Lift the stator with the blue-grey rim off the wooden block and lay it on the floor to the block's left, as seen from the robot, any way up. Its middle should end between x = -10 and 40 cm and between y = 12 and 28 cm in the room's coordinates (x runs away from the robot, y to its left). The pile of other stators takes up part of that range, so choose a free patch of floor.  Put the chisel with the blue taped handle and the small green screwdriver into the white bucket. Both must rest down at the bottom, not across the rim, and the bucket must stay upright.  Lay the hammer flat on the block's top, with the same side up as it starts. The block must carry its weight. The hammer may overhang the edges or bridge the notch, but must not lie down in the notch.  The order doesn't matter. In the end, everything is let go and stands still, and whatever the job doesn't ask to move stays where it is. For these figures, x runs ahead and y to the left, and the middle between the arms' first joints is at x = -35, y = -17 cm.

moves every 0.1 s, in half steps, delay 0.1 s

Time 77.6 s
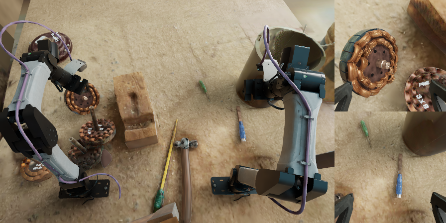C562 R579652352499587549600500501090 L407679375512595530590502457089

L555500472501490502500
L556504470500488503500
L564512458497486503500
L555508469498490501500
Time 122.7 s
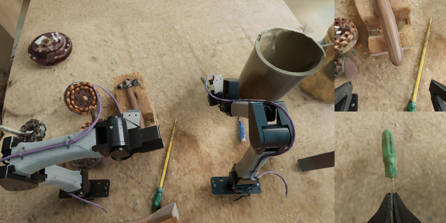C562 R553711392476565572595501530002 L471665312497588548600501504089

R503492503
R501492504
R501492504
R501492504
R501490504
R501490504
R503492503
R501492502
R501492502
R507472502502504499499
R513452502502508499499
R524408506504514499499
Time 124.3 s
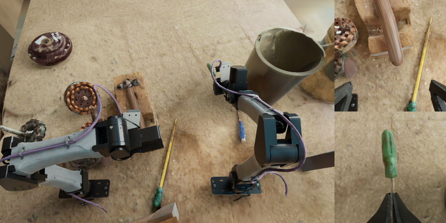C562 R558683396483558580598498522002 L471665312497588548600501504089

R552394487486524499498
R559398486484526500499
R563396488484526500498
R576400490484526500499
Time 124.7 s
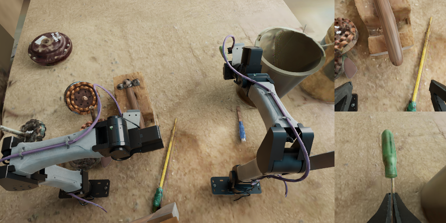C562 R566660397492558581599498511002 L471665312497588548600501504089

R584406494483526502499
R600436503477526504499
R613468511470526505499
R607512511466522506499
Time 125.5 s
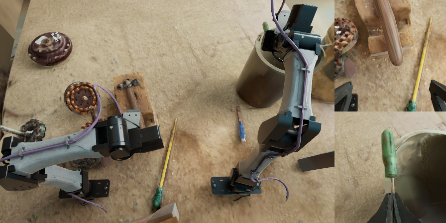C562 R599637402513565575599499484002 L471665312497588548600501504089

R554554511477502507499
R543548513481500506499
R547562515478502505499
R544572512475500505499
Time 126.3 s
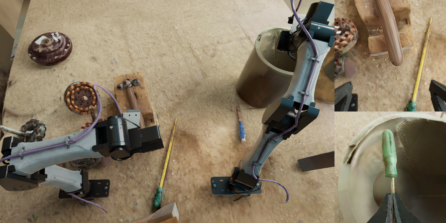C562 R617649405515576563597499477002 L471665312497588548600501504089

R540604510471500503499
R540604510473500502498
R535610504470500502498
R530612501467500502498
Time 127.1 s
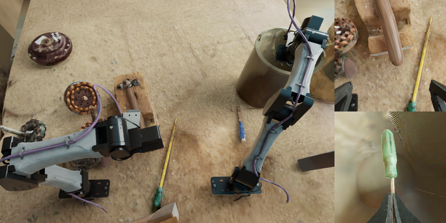C562 R625674407514589544597496476002 L471665312497588548600501504089

R511620482463500500499
R507626481463498500498
R502632480462498501498
R496626477462498501498
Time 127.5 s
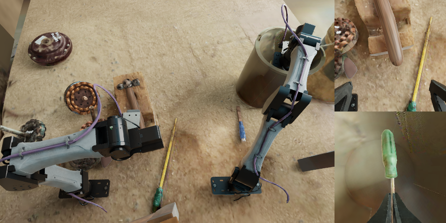C562 R627686405515593532597493476002 L471665312497588548600501504089

R497602481469498500499
R494594481472496501498
R490588479474496501499
R487578482476496502499
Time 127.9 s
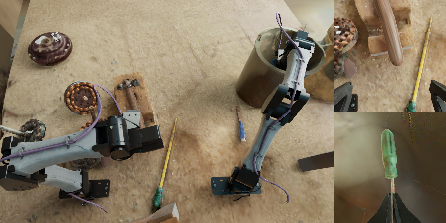C562 R629695403516596524596490476002 L471665312497588548600501504089

R487572485479496503498
R487564488482494500499
R487562488483494502498
R485558486483496502499
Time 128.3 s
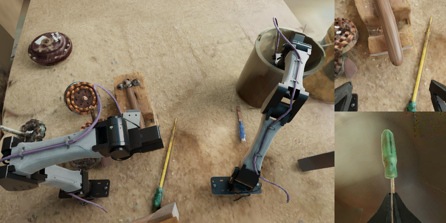C562 R629701402516597520597489476002 L471665312497588548600501504089

R487550488484496500498
R487552488484496500498
R485556486483496502498
R485556486483496502498
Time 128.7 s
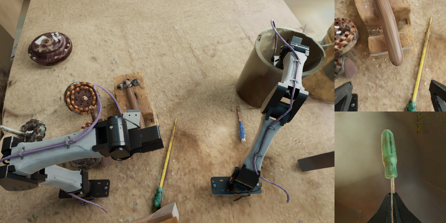C562 R629703402517597518596488477002 L471665312497588548600501504089

R487550488484496503498
R485550486484496503498
R484548487484496503498
R485548486484496503498
R485548486484496503498
R484548487485496505499
R484548487485496505499
R484548487485496505498
R484548487485496505499
R484548487485496505499
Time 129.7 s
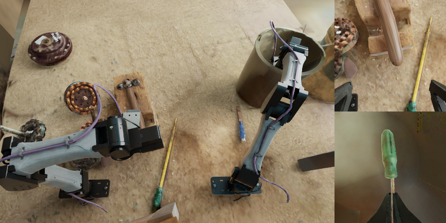C562 R629703402517597517596487477002 L471665312497588548600501504089

R487544488485496505498
R488536489487496503498
R489532491489496502498
R491528492490496501498
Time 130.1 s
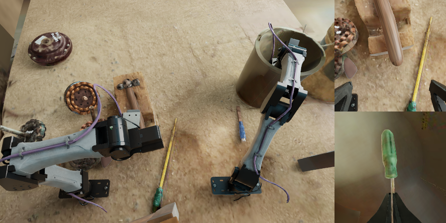C562 R628706401516597516597488477002 L471665312497588548600501504089

R491526492491496502498
R491526492491496502499
R491526489490498503498
R491526489490498503499
R489526491490498503498
R491526492491498502498
R491526492491498502499
R491524492491498502499
R491526492491498502498
R491526489491498502499
R492526491491498502498
R491526489490498503498
R491522492491498502498
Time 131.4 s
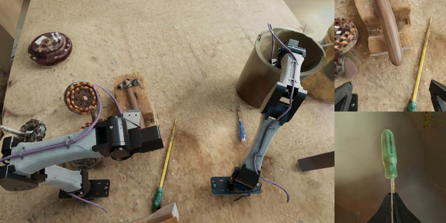C562 R628706401516598515597487478002 L471665312497588548600501504089

R491520492491498502498
R491526492490498503498
R490532488489498502498
R488534486487498503499
R488536484485498505498
R486540480484498506499
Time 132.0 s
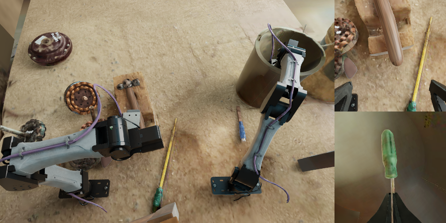C562 R628707401516598515597487478002 L471665312497588548600501504089

R486544480484498506499
R487538482485498505498
R487532485487498503499
R487532485487498503498
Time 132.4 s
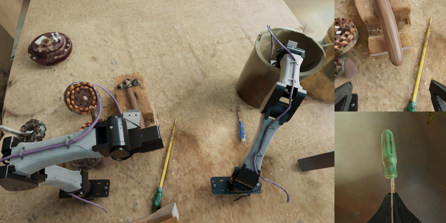C562 R628708400516598513597488478002 L471665312497588548600501504089

R487532485487498503498
R487532485487498503499
R488532484487498503498
R488532484488498505498
R488530484488498505499
R488530484488498505498
R488530484488498505499
R488530484488498505498
R488530484490498506499
R488530484490498506498
R488530484490498506529
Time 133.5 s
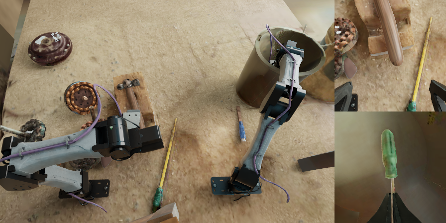C562 R628708400516598513597487478002 L471665312497588548600501504089

R490530485490498506529
R491524487491498505520
R496504498
R498488504
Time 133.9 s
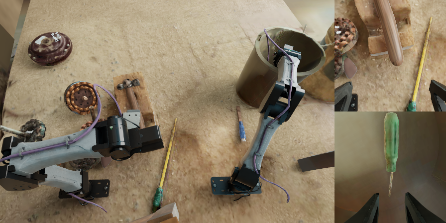C562 R626714397513599506597488480030 L471665312497588548600501504089

R501484507
R501484507
R501484507
R501484507
R501484507
R501484507
R502484506
R502484506
R502484506
R502484506
R502484506
R502484506
R502484506
R502484506
R502484506
R504484505
R504484505
R504484505
R502484506
R504484505
R504484505
R502484506
R504484505
R504484505
R504484505
R504484505
R507466515509500498500
R512448524515502495500
R519422534523502493500
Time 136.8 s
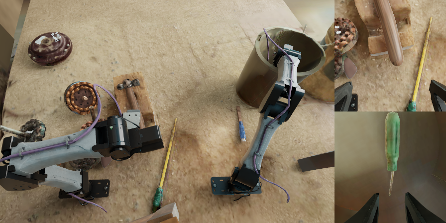C562 R627710400515598509597487480030 L471665312497588548600501504089

R520416533525504492500
R518406527528504492500
R518394527532504491500
R514386520535504491500
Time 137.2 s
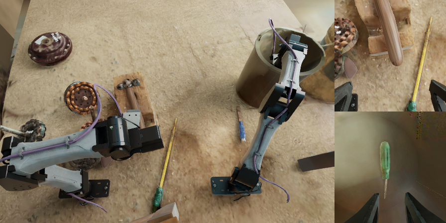C562 R629699404519596520597485478030 L471665312497588548600501504089

R517366520539504490500
R515354514542506490500
R514356504539506490500
R510362494536506493500
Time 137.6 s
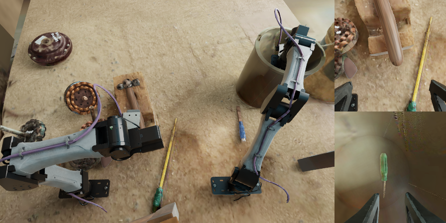C562 R629682406523591534596485477030 L471665312497588548600501504089

R506368482533506495500
R499376472530506498500
R493380461527506501500
R483392449523506502505
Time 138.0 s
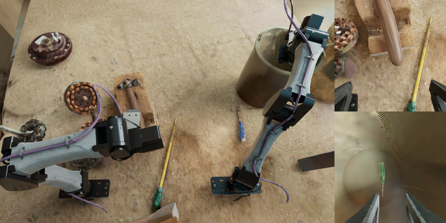C562 R628664403526585546595485474030 L471665312497588548600501504089

R478402440520504504505
R466414424516504507505
R461414412518502506500
R459436409515502505500
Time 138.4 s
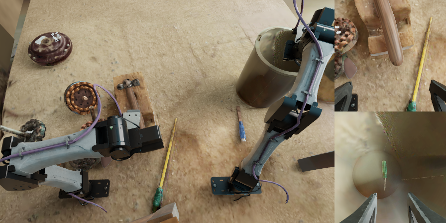C562 R622650392524583551596488474036 L471665312497588548600501504089

R460448416517500504500
R463464426517500504500
R479478457514500504500
R482496460513498502506
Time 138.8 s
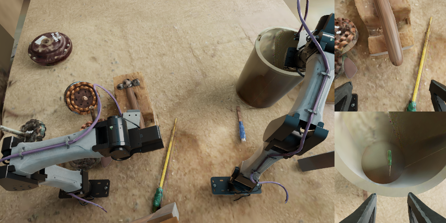C562 R614644377522581554596491475036 L471665312497588548600501504089

R478510459513498502506
R469526442511496504500
R478504459516496500500
R483506467517496498500
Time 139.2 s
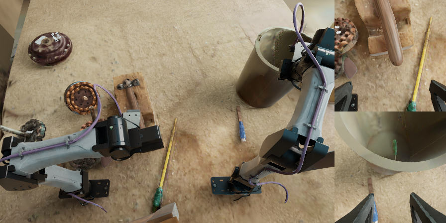C562 R608649367518582554597494477041 L471665312497588548600501504089

R483524475516494497500
R478550466511494501500
R486536478511496501500
R488532484514494498505
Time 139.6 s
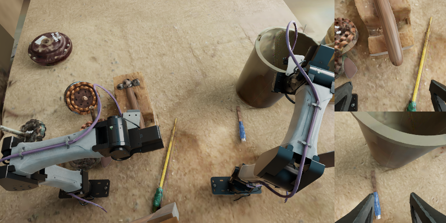C562 R603657360515582555598496480041 L471665312497588548600501504089

R490538488514494498505
R483562480510492499500
R490542488510494499500
R492542494511494498500
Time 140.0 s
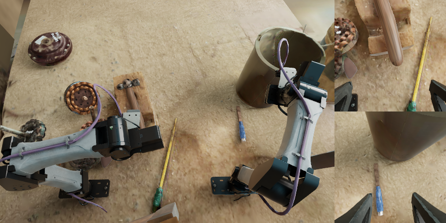C562 R599667355512582555599497483045 L471665312497588548600501504089

R493546495514494498500
R488566486511494501500
R492548491510496499500
R493544498511494498506
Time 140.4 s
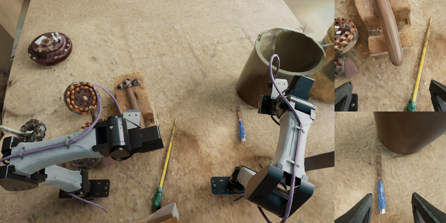C562 R596677351509583555599498486045 L471665312497588548600501504089

R493550498513494497506
R487568490510492499500
R490552495510494499500
R493548501513494500500
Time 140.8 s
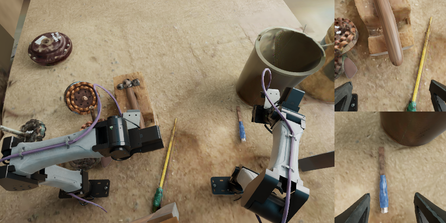C562 R593688347507583555599499489051 L471665312497588548600501504089

R493552501513494500500
R489570494510494499500
R493552498510496499500
R496546501511494498505
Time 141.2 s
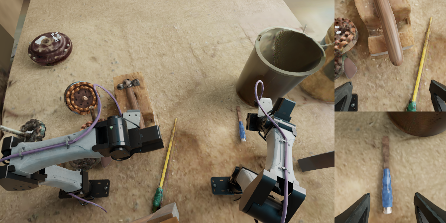C562 R591699344504584554600500492051 L471665312497588548600501504089

R497540505514494498505
R494546502511494498500
R494542500510496499500
R497530505510496499500
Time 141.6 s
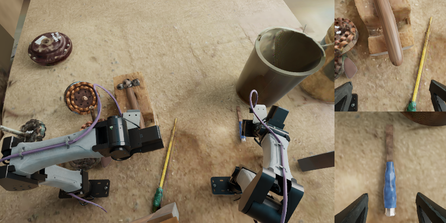C562 R589707342502583555600501495055 L471665312497588548600501504089

R499518508510498499500
R499516508510498499500
R498518504508498501500
R496522501507498502500
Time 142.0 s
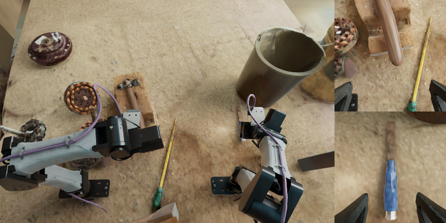C562 R589710343502582557600500496055 L471665312497588548600501504089

R496522501
R498522501504498502500
R498522501
R498518501
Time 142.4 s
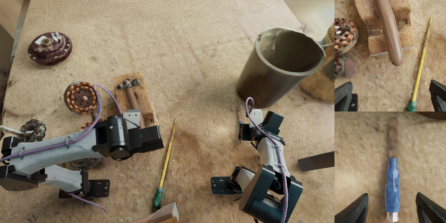C562 R588712342501582557600501497055 L471665312497588548600501504089

R498512501
R500508503
R500506503
R498506501
